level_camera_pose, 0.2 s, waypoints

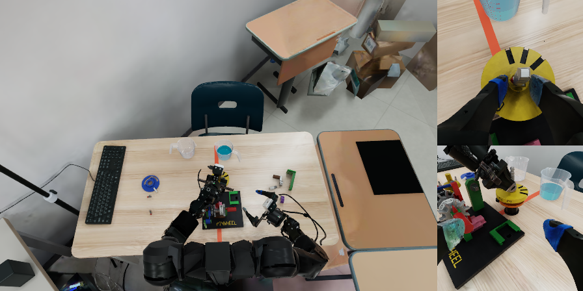R 121 1112 365, -77 14 62, 63 0 78, 91. L -13 1157 487, 23 71 67, 95 -1 -31, 24. Camera 1242, -1 87 50, 100 2 0
R530778341423514562563500578091 L497789372523571567595499469024

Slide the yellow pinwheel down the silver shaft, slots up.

R530778341423514562563500578092 L496789372532571562589500454009
